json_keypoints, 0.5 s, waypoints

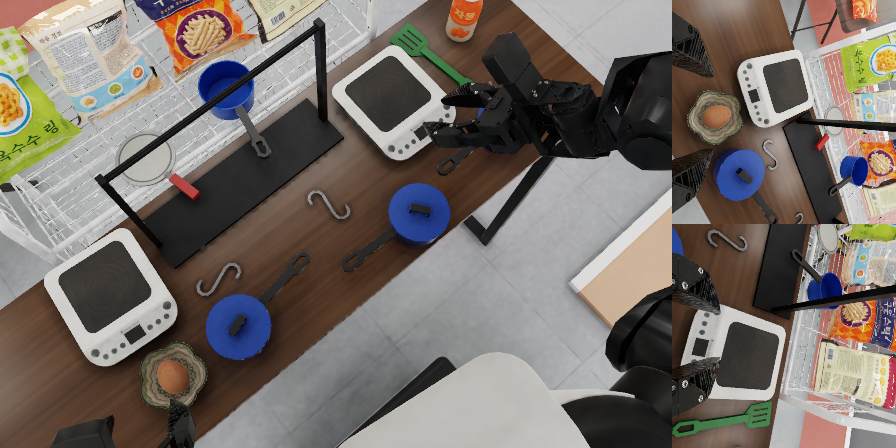R 424 -376 162, 70 15 -70, 21 -98 0, 47. L 359 202 207, 60 -30 -75, -44 -90 0, 72. Camera 174 47 1040, 24 -21 -95, -66 -75 0
{"right": {"points": [340.1, -393.6, 246.3, 416.5, -343.3, 161.7, 430.6, -408.6, 162.0]}, "left": {"points": [287.9, 237.8, 296.2, 338.9, 160.5, 206.9, 380.0, 243.3, 206.6]}}

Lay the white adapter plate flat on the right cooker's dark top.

{"right": {"points": [430.7, -221.6, 195.5, 513.6, -172.2, 117.0, 526.3, -236.6, 117.3]}, "left": {"points": [287.9, 237.8, 296.1, 338.8, 160.7, 206.8, 379.8, 243.1, 206.4]}}
